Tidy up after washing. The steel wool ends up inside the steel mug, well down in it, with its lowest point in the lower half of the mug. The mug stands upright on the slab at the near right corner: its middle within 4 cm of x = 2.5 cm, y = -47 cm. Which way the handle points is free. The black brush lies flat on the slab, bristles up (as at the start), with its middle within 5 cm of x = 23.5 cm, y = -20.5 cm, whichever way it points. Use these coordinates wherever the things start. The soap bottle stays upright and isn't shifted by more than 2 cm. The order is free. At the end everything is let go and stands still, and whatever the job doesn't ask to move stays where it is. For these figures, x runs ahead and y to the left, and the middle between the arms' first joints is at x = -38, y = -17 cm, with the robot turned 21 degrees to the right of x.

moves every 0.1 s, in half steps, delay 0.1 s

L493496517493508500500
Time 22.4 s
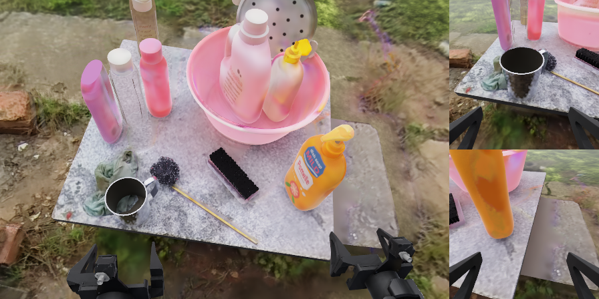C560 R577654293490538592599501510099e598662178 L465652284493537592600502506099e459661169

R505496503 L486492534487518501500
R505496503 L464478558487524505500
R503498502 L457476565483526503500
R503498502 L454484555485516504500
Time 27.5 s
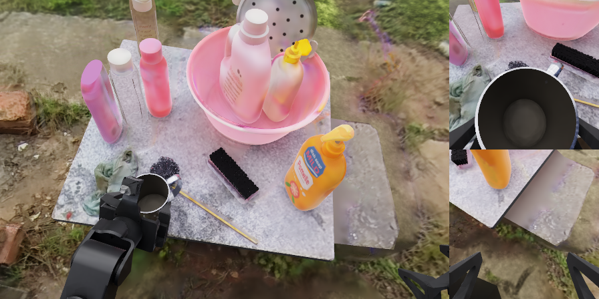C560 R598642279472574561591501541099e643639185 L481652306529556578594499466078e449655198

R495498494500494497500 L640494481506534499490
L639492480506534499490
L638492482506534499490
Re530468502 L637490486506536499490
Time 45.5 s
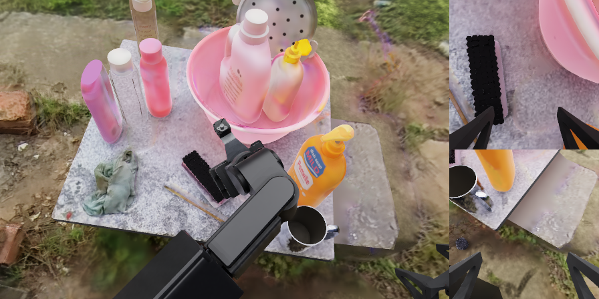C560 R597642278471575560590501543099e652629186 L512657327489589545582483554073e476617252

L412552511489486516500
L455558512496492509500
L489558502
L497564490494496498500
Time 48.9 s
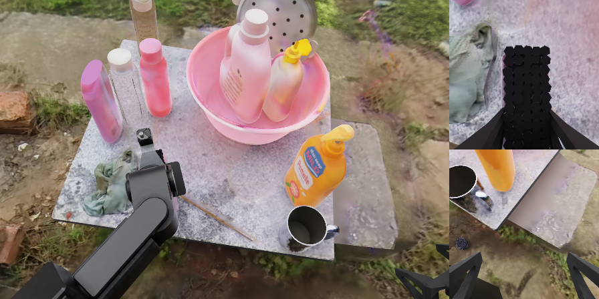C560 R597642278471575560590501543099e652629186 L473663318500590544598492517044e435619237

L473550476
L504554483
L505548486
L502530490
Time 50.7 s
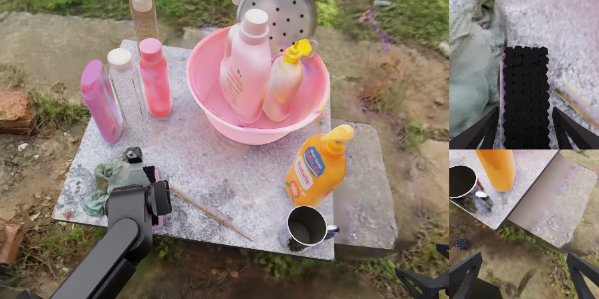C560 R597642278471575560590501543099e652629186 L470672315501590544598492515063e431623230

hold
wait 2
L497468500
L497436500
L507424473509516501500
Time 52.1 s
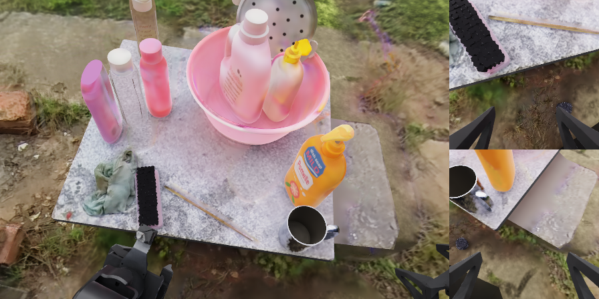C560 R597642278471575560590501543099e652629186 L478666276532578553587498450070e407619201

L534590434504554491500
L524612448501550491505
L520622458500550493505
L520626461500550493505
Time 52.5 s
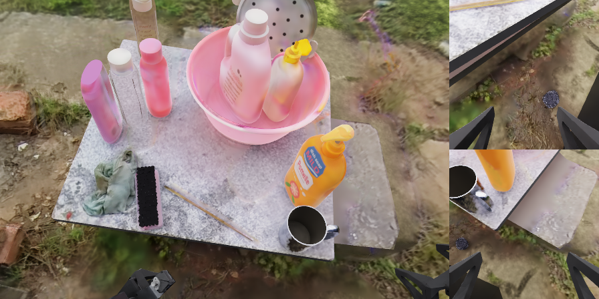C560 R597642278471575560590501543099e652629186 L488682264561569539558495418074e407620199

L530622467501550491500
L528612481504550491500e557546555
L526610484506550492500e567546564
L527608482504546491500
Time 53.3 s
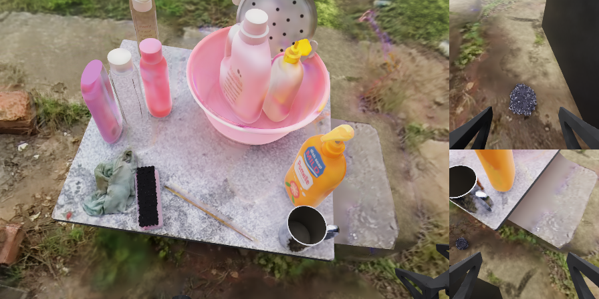C560 R597642278471575560590501543099e652629186 L504720250585552491489500401076e431633219

L489518509500504507500
L491500513
L492498511
L493500507
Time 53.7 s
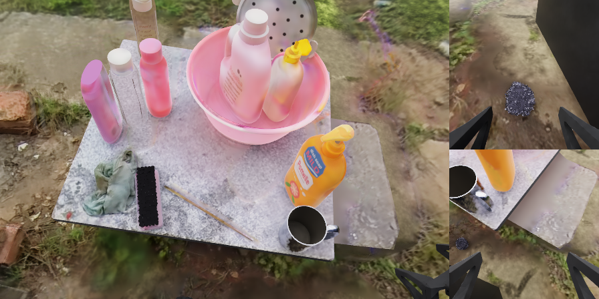C560 R597642278471575560590501543099e652629186 L504722250584553489488499401076e434634222

L493500507
L495498507
L498498503
hold
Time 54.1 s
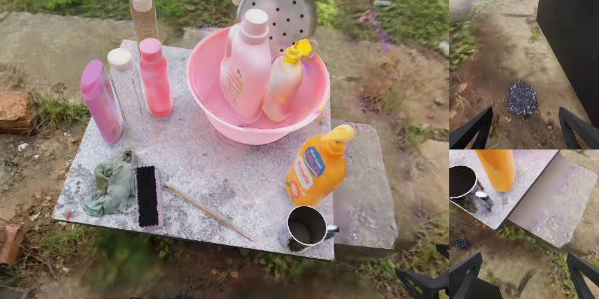C560 R597642278471575560590501543099e652629186 L503722251584554489488500401076e435634223

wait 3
L509528501500494500505
L516558502500490500505
L528576495497490500500
L538582478494492501500
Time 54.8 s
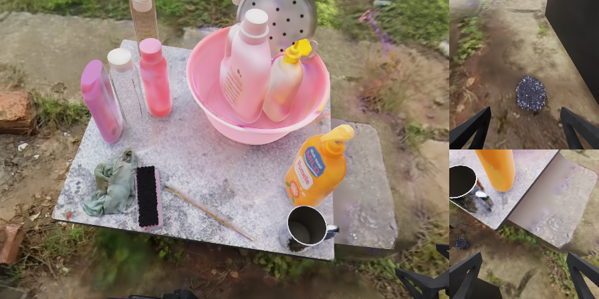C560 R597642278471575560590501543099e652629186 L505728255584554495493503400081e441636224

L533574474493494503500
L528562478493496503500
L527552482
L528548481
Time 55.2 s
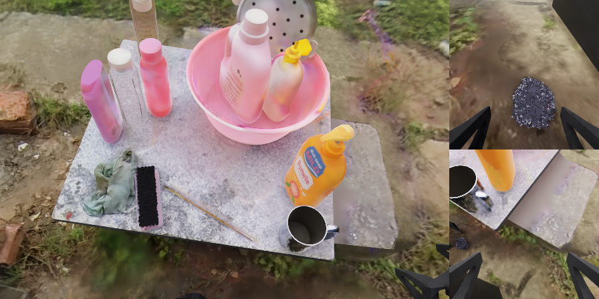C560 R597642278471575560590501543099e652629186 L512738254585553497495502400081e455642226

L518536478
L504524476
L496514478
L495512479
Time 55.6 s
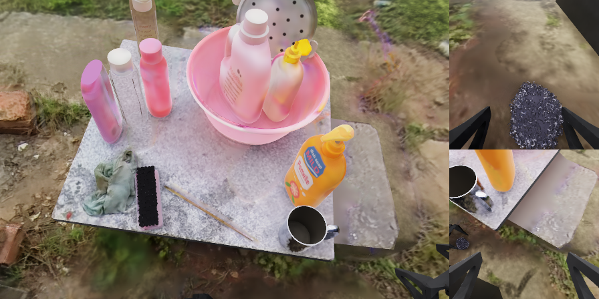C560 R597642278471575560590501543099e652629186 L515741254584554496495501400081e464643228

L497512480
L498512479
L500510483
L504502491
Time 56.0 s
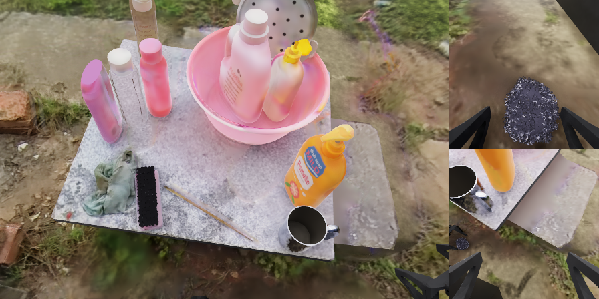C560 R597642278471575560590501543099e652629186 L514742252584554496495500400081e464644227

L504498498
hold
hold
hold
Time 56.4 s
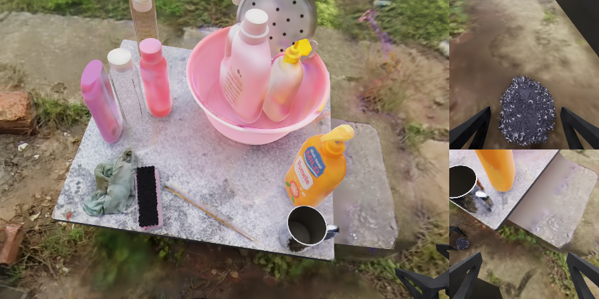C560 R597642278471575560590501543099e652629186 L514742252584554496495500400081e464644227

hold
hold
hold
hold
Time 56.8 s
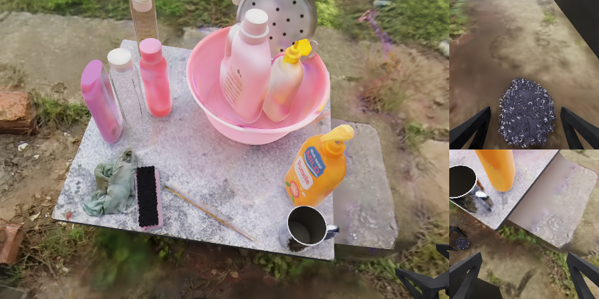C560 R597642278471575560590501543099e652629186 L514742251584554496495500400081e463644227

L502500501500500500460
L502500501500500500460
L502500501500500500460
L502500501500500500478
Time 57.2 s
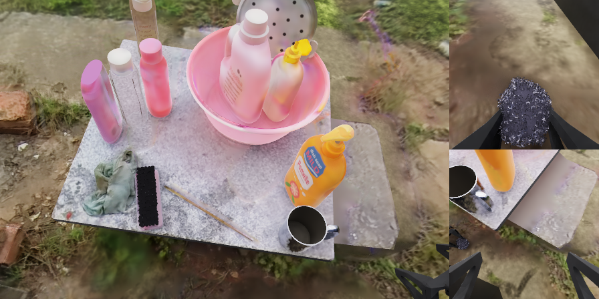C560 R597642278471575560590501543099e652629186 L514742251584554496495500400044e463644227

L502500501500500500481
L499500502500500500481
L499502502500500500481
L499472502
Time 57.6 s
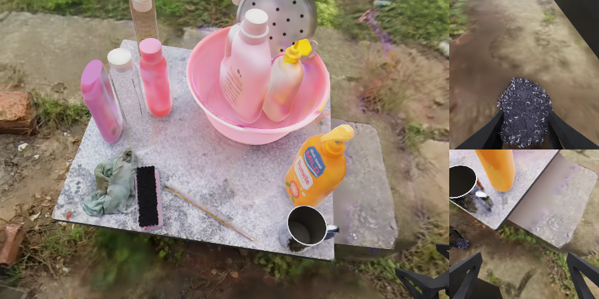C560 R597642278471575560590501543099e652629186 L514742252584554496495500400044e459643226

L499442502
L505400506503500492490
L514390508503500495490
L544368514506498499490
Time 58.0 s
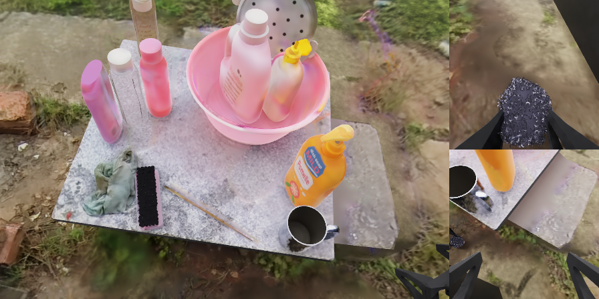C560 R597642278471575560590501543099e652629186 L510731252580560497498497400044e444640222

L555358519504492505490
L558350521504490508490
L546354522505490511490
L546354522505492511490
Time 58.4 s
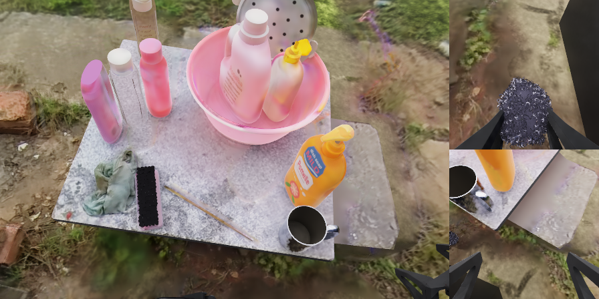C560 R597642278471575560590501543099e652629186 L517707256571571502508495400043e431636216

L542356524506490512490e489498488
L541356529508490513490e502500501
L544352531506488512490
L549354525506492512490
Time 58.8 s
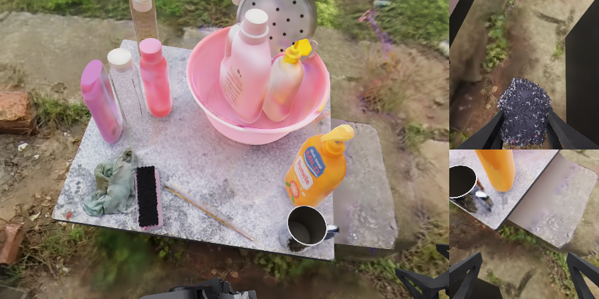C560 R597642278471575560590501543099e652629186 L521685260557582507519495402043e430635216

L552342537509490511490
L547342541511490512490
L547348533508492513490
L552358541508490516490
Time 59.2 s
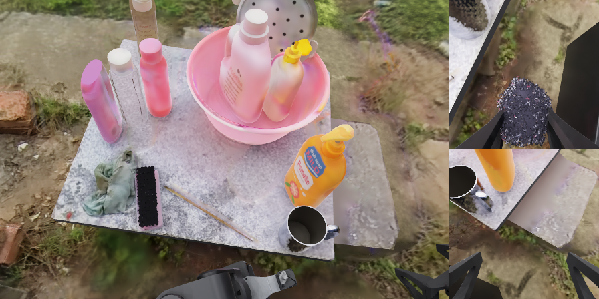C560 R597642278471575560590501543099e652629186 L527660265542590511530498405043e437629228

L557364555509488519490e564406621
L570390574505488518490e568362636
L566422590506490526490
L567474603499484526490
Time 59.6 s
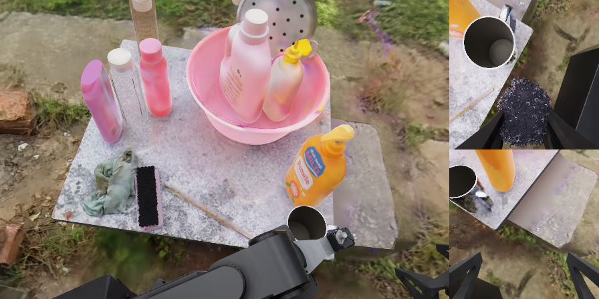C560 R597642278471575560590501543099e652629186 L539638279528594517539505408043e452613248

L568502602496484524490e609406567
L551512587493486520490e590416549
L530500582502488518490
L512498550501490508490
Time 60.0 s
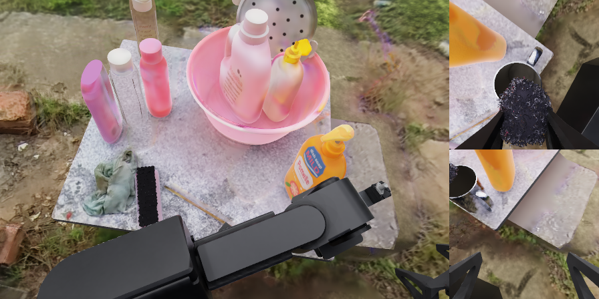C560 R597642278471575560590501543099e652629186 L551638294515598515545507411043e468598259

L501502523499494504490
L499498509e502482504
L500496507
L499490509
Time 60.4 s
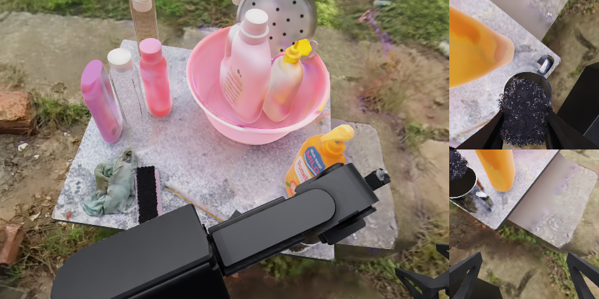C560 R597642278471575560590501543099e652629186 L552640295513598514546506412043e471595260

L499490509
L498492506
L499496504
hold
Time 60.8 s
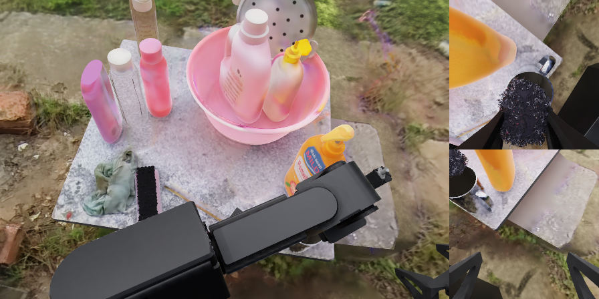C560 R597642278471575560590501543099e652629186 L551638296513598515547508412043e471594261

hold
hold
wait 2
L499522494
L498542489
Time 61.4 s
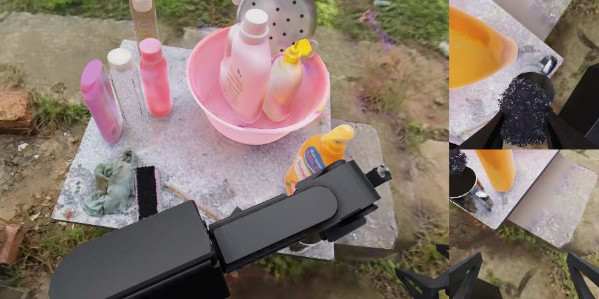C560 R597642278471575560590501543099e652629186 L552639297513598516547508412043e471594261

L496560488e497504498
L498574486e501504498
L486562495498500506490
L486544502
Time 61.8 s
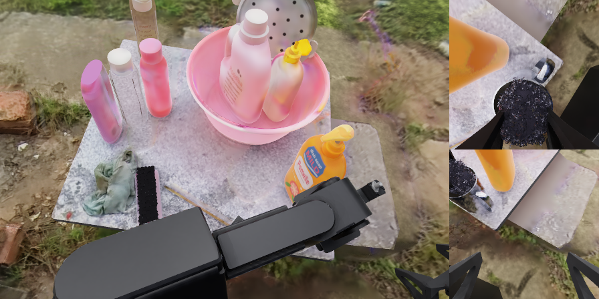C560 R597642278471575560590501543099e652629186 L553649295513598516546508412043e472594261

L490540500
L492546494e502496501
L492536494e500492503
L486514500501502506490
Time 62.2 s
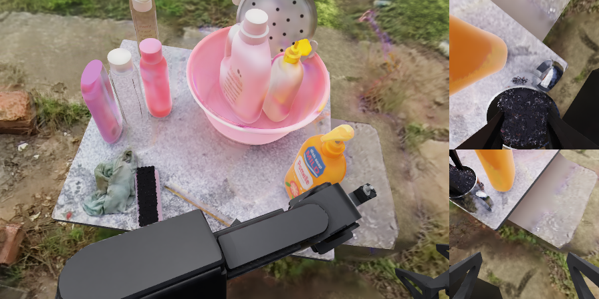C560 R597642278471575560590501543099e652629186 L552656294513598514546507411043e473594261

L493496507
L493496507
L494498505
L495498504
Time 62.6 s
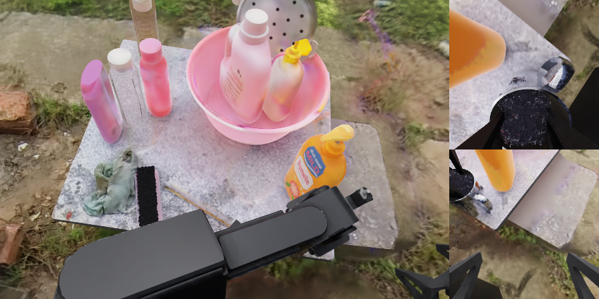C560 R597642278471575560590501543099e652629186 L552656294513598515546507412043e473594261

L495498504
hold
hold
hold
L500498500500498500514
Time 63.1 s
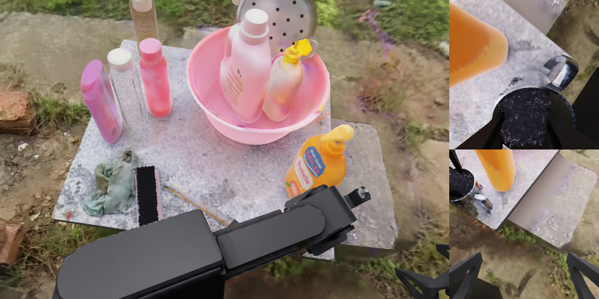C560 R597642278471575560590501543099e652629186 L551656295512598515546508412043e472594261

L500498500500500500513
L501498498500500500511
hold
hold
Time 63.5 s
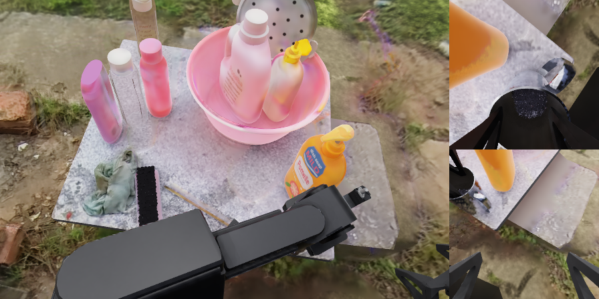C560 R597642278471575560590501543099e652629186 L551655295512598515546508412053e472594261

hold
hold
hold
hold
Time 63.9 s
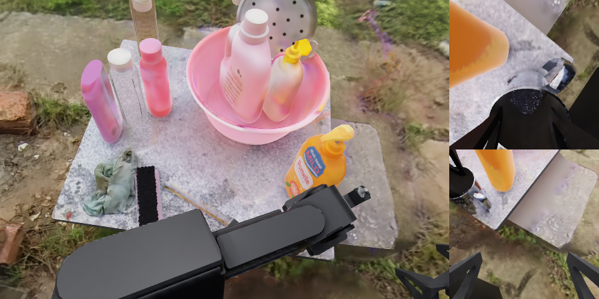C560 R597642278471575560590501543099e652629186 L551655295512598515547508412053e472594261

hold
L504500501502500497500
L508500503503502495500
L509502501503502495500
L509504501505502493500e500490503
L510504500503502495500e500488503
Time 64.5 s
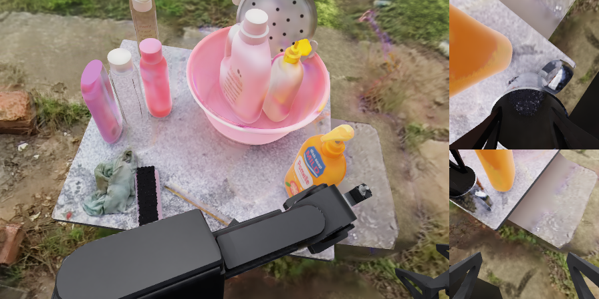C560 R597642278471575560590501543099e652629186 L553655297517597519548509412055e472593261

L502506497503502500500
L503508495
L501510491
L500510490499502502483
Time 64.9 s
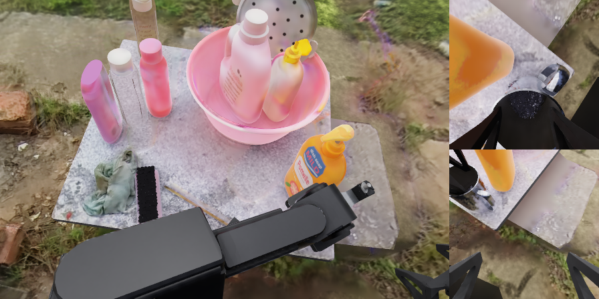C560 R597642278471575560590501543099e652629186 L554654298518596520548510413055e472592261

L500510490499502502483
L499510492499502502492
L499510494
L499508494
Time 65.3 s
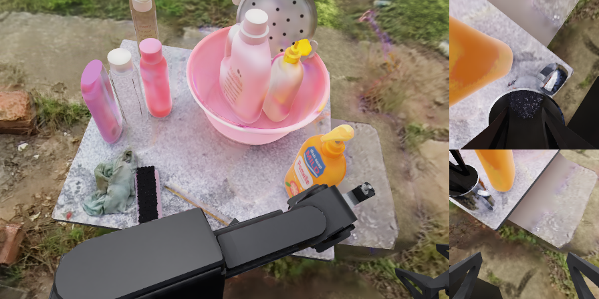C560 R597642278471575560590501543099e652629186 L554654297518596520547510412038e472592261

L500506497
L500482497
L498460496
L497440493498502499507
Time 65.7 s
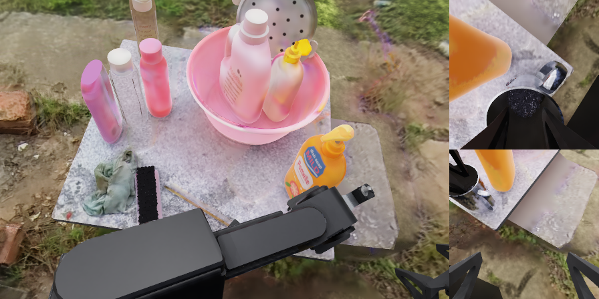C560 R597642278471575560590501543099e652629186 L553654296516597519547510412038e472591261

L498424496500502497507
L489416485492500497532e477440506
L483416466487500498529e471434504
L478422475494500501534
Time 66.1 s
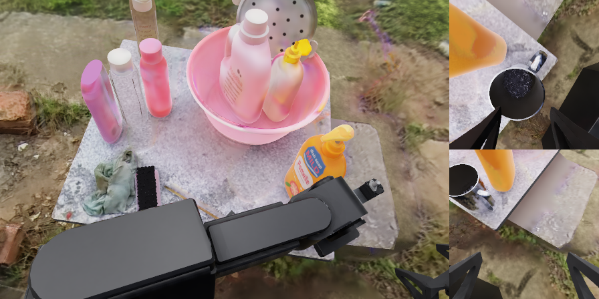C560 R597642278471575560590501543099e652629186 L550640292517598513547503412070e468584262

L485442470490502500520
L497466480494502498511e490466500
L503476500e497470500
L497486508
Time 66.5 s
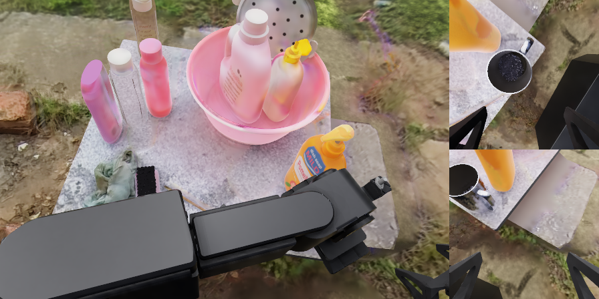C560 R597642278471575560590501543099e652629186 L548633288517598508547499412090e465578262

hold
hold
hold
hold
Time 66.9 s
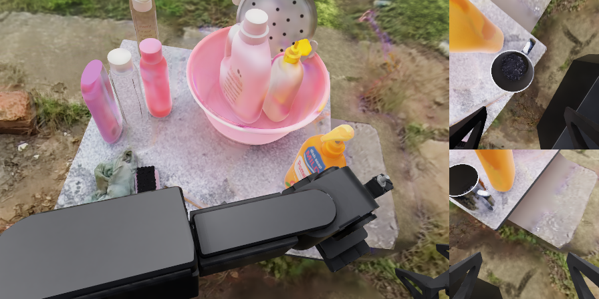C560 R597642278471575560590501543099e652629186 L548633288516598508547500412090e465576262

hold
hold
hold
hold
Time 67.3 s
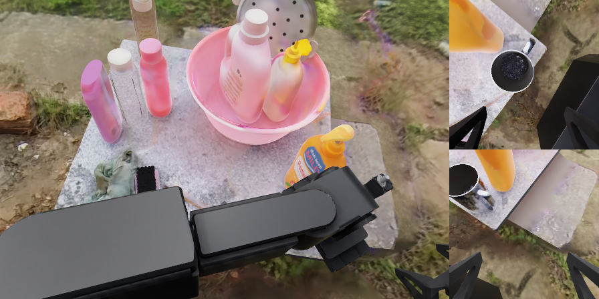C560 R597642278471575560590501543099e652629186 L548633288516598508547500412090e465576262

hold
hold
hold
hold
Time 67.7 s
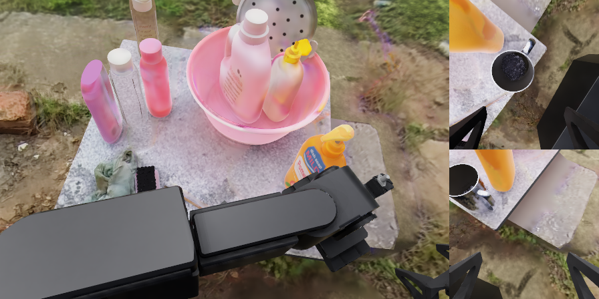C560 R597642278471575560590501543099e652629186 L548633288516598508547500412090e465576262

done
